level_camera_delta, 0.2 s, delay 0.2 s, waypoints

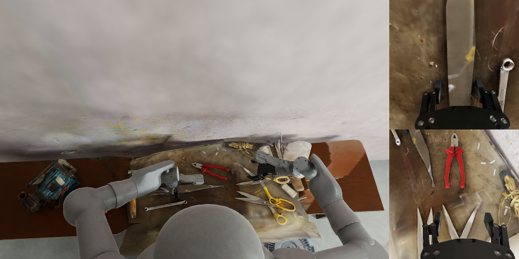R 256 1201 353, -64 75 20, 30 0 95, 68. L -93 1337 297, 7 100 1, 10 0 -99, 53. Camera 1352, 0 91 42, 100 0 0

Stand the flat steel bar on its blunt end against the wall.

R499500500500500500501 L500501499500500500460
